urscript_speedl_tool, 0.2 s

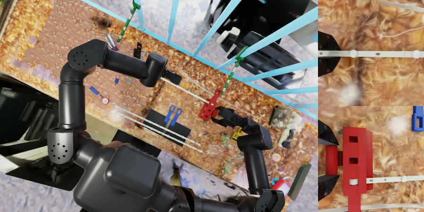R 358 980 -67, -31 94 16, 45 0 89, 56. L -5 971 168, -1 100 1, -46 0 -89, 11. Camera 996, 0 100 -2, 100 0 0

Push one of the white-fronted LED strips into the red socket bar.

speedl(in_tool([0.002, 0.000, 0.000, 0.00, 0.00, 0.00]), a=5) # right
rq_move(219) # right
speedl(in_tool([0.014, -0.001, -0.001, 0.00, 0.00, 0.00]), a=5) # left
rq_move(255) # left
